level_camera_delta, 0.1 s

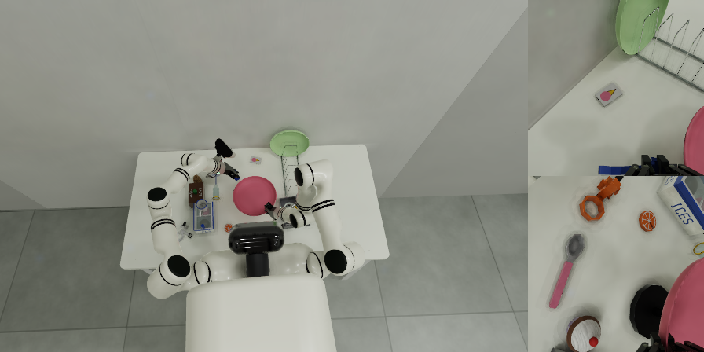R 2 1322 514, -36 84 40, -57 -54 62, 6. L -147 1288 691, 37 87 33, 65 1 -76, 10. Camera 1438, -1 89 46, 100 1 0

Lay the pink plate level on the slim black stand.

R500500500500500500494 L499500500500500500490
